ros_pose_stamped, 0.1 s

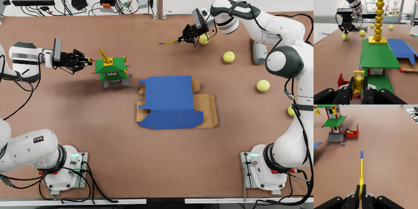R 687 -111 112, -13 82 -56, 99 15 -1, 7. L 493 394 176, 9 -94 -34, -100 -9 0, 19. Camera -81 21 1039, 35 1 -94, 0 -100 -1
right_pose: {position: {x: 0.6873, y: -0.1107, z: 0.1121}, orientation: {x: -0.578, y: -0.668, z: -0.301, w: 0.359}}
right_gripper: {position: 0.0072}
left_pose: {position: {x: 0.4933, y: 0.3942, z: 0.1757}, orientation: {x: 0.604, y: -0.551, z: 0.426, w: 0.387}}
left_gripper: {position: 0.0193}

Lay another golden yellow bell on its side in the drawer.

right_pose: {position: {x: 0.6873, y: -0.1107, z: 0.1118}, orientation: {x: -0.578, y: -0.668, z: -0.301, w: 0.359}}
right_gripper: {position: 0.0002}
left_pose: {position: {x: 0.4916, y: 0.4024, z: 0.1778}, orientation: {x: 0.605, y: -0.551, z: 0.425, w: 0.387}}
left_gripper: {position: 0.0002}
